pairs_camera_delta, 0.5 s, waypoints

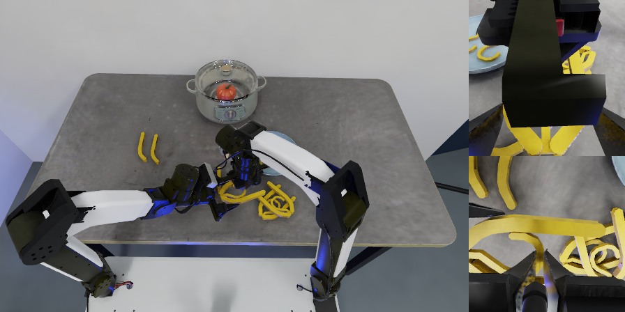R 29 93 839, -1 58 81, 93 -29 22, 6. L -12 113 839, 79 6 61, 36 76 -54, 75. Camera 852, 2 -57 -82

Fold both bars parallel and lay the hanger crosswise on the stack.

R: position x=+1 y=-1 z=+0 rotation rx=+0.3 ry=+0.2 rz=-0.2 grip=-6 | L: position x=+1 y=-4 z=-2 rotation rx=+0.6 ry=+0.1 rz=-0.6 grip=-1
